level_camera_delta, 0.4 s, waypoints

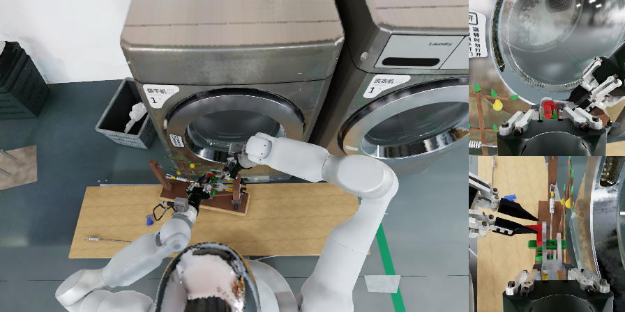R -69 1043 467, -48 88 7, 15 0 99, 30. L -128 1005 444, 25 43 87, 96 -19 -18, 22. Camera 1491, -2 88 47, 100 2 0

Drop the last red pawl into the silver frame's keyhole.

R498500498500499500470 L499503499499499499504
